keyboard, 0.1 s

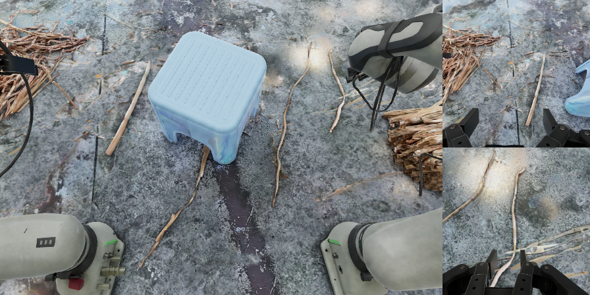R 439 767 520, -5 96 26, 98 0 18, 36. L -436 481 347, 0 88 48, 100 0 0, 88. Camera 877, 0 94 34, 100 0 0

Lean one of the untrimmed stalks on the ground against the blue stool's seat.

R> f5 w3 x1
